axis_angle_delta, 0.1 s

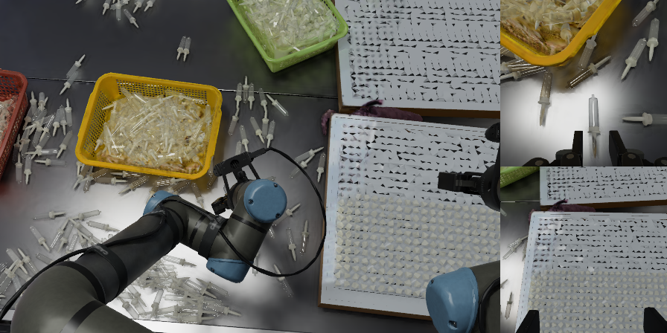R 378 -353 423, 46 1 -89, 0 -100 -1, 88. L 456 69 93, 40 24 -88, 51 -86 0, 26. Camera -24 -5 1273, 43 3 -90, 8 -100 0

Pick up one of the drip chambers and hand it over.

left position: -0.1 -0.1 -1.6; rotation: 0.54 0.84 0.01 0.1; gripper: 2.7
